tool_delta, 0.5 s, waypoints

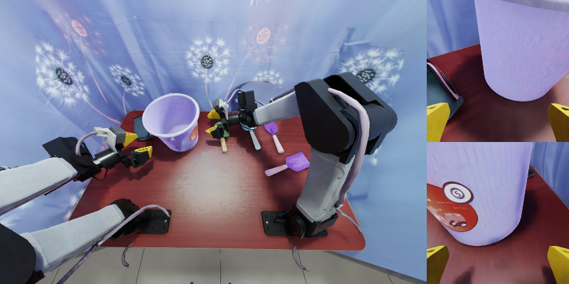R -22 424 351, -96 28 2, 5 11 99, 93. L -284 396 236, 57 34 75, 81 -5 -59, 94. Camera 496, -1 86 51, 100 1 0

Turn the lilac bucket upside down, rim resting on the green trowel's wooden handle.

R510496519515514486501 L489510531490515508500
